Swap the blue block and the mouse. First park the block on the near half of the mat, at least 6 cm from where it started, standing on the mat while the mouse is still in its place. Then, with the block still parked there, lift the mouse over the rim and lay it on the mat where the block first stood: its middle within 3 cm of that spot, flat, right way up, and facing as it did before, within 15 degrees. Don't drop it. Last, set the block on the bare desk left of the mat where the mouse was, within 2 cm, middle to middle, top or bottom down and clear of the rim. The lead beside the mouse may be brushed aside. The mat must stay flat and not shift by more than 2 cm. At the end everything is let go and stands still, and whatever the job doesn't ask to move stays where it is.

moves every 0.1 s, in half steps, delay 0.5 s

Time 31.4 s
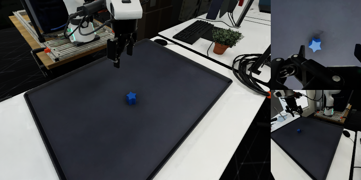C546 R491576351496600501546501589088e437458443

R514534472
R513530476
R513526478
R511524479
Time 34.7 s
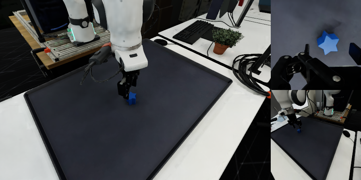C546 R498603342501600501540498592073e445473428

R502520501
R502520501
R500516502
R500510500
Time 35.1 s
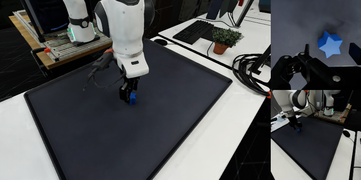C546 R498607341501600501539499592073e447475426

R500506500
hold
hold
hold
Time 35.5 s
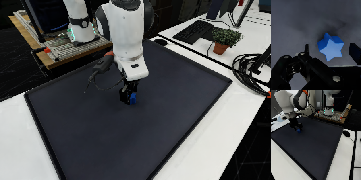C546 R498610341501600501539499592073e447476425

R500500500499498502460
R500500500499498502460
R500500500499498502460
R500500498499500502460
R497500497499500502460
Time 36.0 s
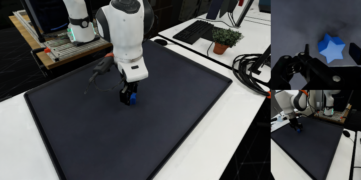C546 R498611341501600501539499592073e448477425

R495500497499500502460
R495500497498500500460
R495500497498500500460
R496500499
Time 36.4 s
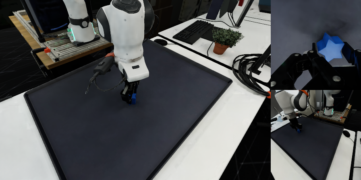C546 R499610342501600501539499592046e448477425

hold
hold
hold
R499488502
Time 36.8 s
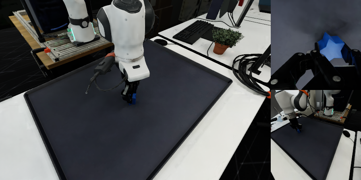C546 R499610341500600500539500592042e448477425

R499476504
R498456519
R499436531
R498434560
R494440586
R491456605
R489468614
R488478612
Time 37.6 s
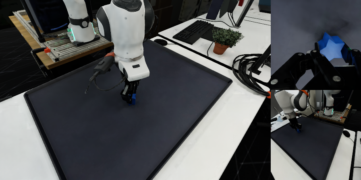C546 R499608341501600499538501593042e448475426

R488482612
R488482610
R488482610
R490480610
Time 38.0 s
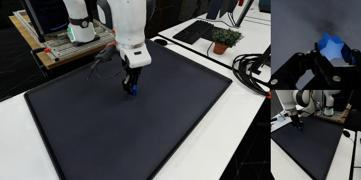C546 R500603350500600500537500593042e446469432

R489480608
R491480607
R491480607
R490488603
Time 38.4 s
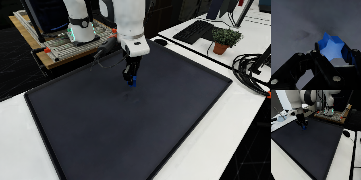C546 R499603362500600500537500593042e445464438

R490494595
R490496575
R490504558
R492510541
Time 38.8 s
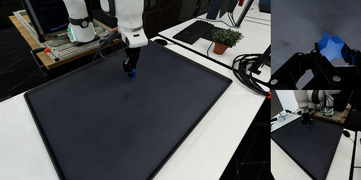C546 R499603376500600500537500593042e443460444

R494514532
R495514528
R497514523
R500512518
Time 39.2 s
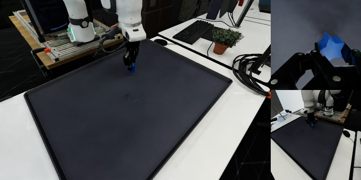C546 R498604389500600500537500593042e441457449

R501512514
R503514512
R503516512
R502516510
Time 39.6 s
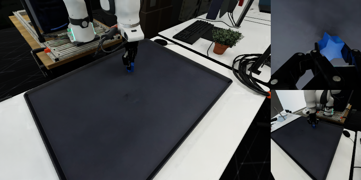C546 R497607392500600500537500593042e442457449

R502510510
R504504509
R504500507
R504498507
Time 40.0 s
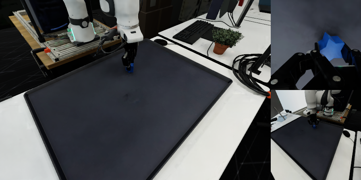C546 R496609393500600500537500593042e442457449

R504498507
R504498507
R504498507
R504498507
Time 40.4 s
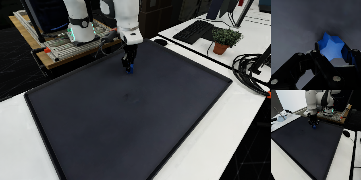C546 R496611393500600500537500593042e443458448

R504498507502502500529
R501498506502502500529
R499498502500500500529
R493498498500500500521
R493498496500500500512
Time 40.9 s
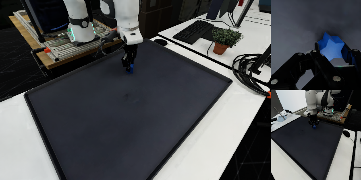C546 R496611393500600500538500592042e443458448

R495498497
R498498499
hold
hold
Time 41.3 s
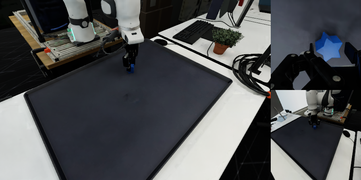C546 R497611394500600500538500592063e443458448

hold
hold
hold
hold
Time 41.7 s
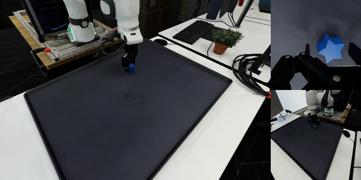C546 R497611394500600500539500592071e443458448

R498484499
R498468499
R498442500
R497422505
R503412520
R511410534
R524426556503500503510
R532440570503502503510
R541460583503502503508
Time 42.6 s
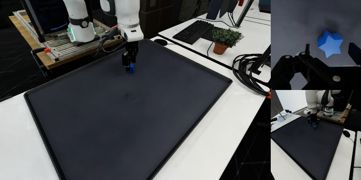C546 R498605393501600499539501592071e440455451

R546472586503500503500
R548484587503496503500
R548490585503496503500
R547494583503496505500
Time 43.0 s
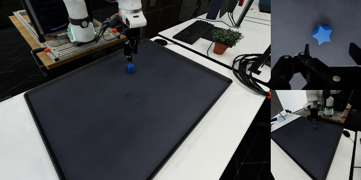C546 R500595396502600499537501593077e435452458

R547496583503496505500
R549496583503494503500
R551494582503494503500
R551494582503494503500
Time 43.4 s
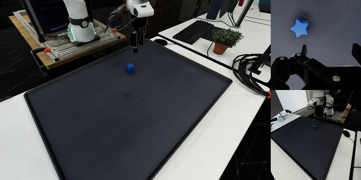C546 R508590409502600499534501594081e433450464

R551494582503494503500
R553494580501496504500
R556494579501496504500
R558494578501496504500
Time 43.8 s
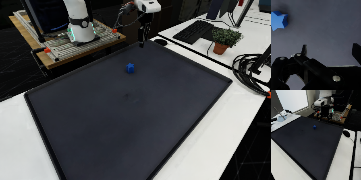C546 R516590421502600499530500595081e434450466

R560496578503494505500
R561498580503494505500
R563502579503494505500
R565506579503494505500
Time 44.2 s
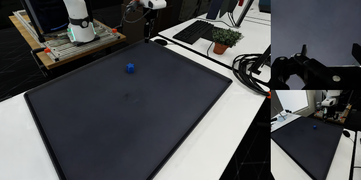C546 R521589431502600499526500597081e436449468

R565508579504496507500
R565510581504496507500
R567510580504496507500
R567514580503496505500
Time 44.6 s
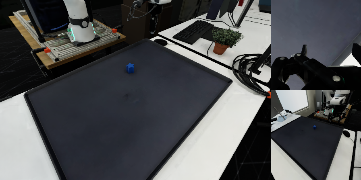C546 R529588442503600499521501598081e437450470

R565516581503498505500
R565522581504500507500
R562526577504502507500
R550524560504504507500
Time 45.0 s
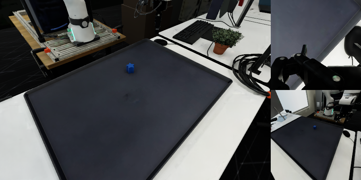C546 R537587455503600499516501599081e441451471

R543530549502504508500
R537532540502504508500
R534534537501504506500
R531532534501504506500
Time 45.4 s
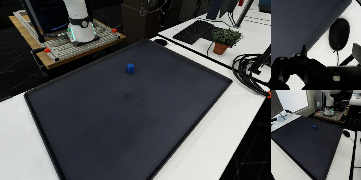C546 R545588466503600499513501599081e446453471

R528528528501504506500
R524528523501504506500
R521530518501504504500
R518532516501504504500
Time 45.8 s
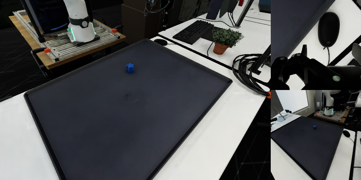C546 R549591472502600499513500599081e451455471

R518532514501504504500
R520532514
R521526511
R521522509
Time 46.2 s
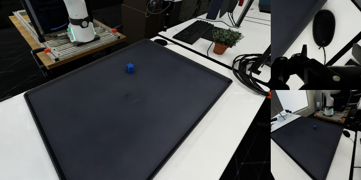C546 R551593474502600500513500599081e454456470

R518518508
R518516508
R516514508
R514514507
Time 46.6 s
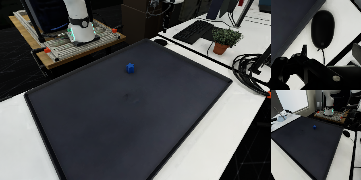C546 R551595475501600500512500599081e456457470

R510512506
R506506501
hold
hold
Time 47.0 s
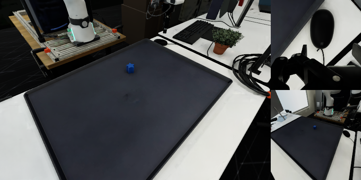C546 R552596476500600500513500599081e457458470

R498496499
R496496499
R496496501
R494496501
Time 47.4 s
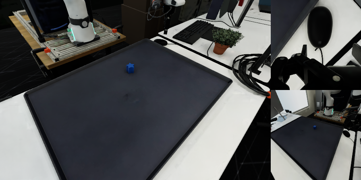C546 R554598477500600500514500599081e459460470

R494496501
R494496501
R494496501
R494498501
R494498501
R494498499
R494498499
R496498499
R496498501
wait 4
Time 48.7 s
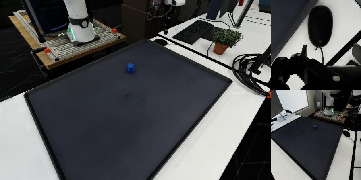C546 R554598476500600500514500599081e459460470

hold
R501518496500502500495
R502536491500502500495
R505556486
R509572485
R513566486
R515562492
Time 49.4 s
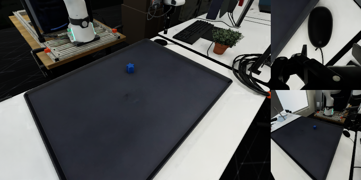C546 R553598477500600500514500599080e459459470

R517554496
R520540497
R520538497
R520536499
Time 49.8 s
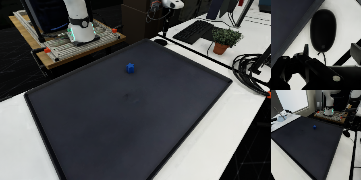C546 R552603475499600499514501599076e461461469

R520536499
R522532499
R516530498
R512528499
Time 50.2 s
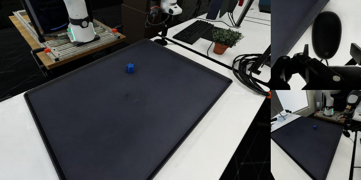C546 R551609475499600500514500599076e464464467

R508526500
R504526501
R504522499
R506520499
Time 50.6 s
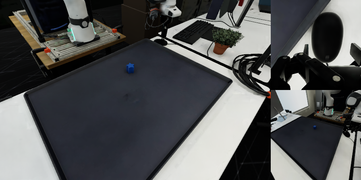C546 R551612475499600500514500599076e466465467

R508516498
R510514498
R510514498
R510514498
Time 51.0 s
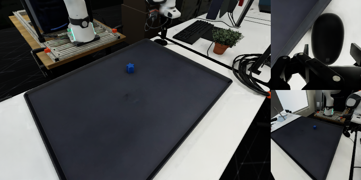C546 R550613475499600500514500599076e467466467

R508514500
R506512501
R504506501
R506502499
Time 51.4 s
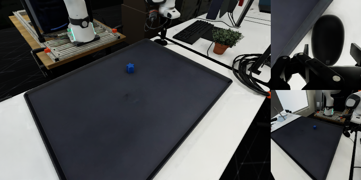C546 R550613475499600500515500599076e467466467

R506498499
R506496499
R504498499
hold
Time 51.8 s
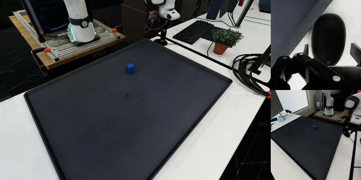C546 R550616475500600500515500599076e468467467

hold
hold
hold
R498500500500500502460
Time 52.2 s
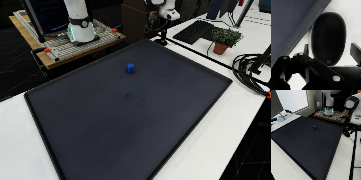C546 R551615475501600500515500599076e468467467

R498500500500500502460
R498500500500500502460
R498500500500500502460
R496500501500500502460
R498500500500500502460
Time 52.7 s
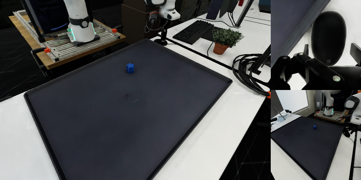C546 R551615475501600500515500599075e468467467

R498500500500500502460
hold
hold
hold
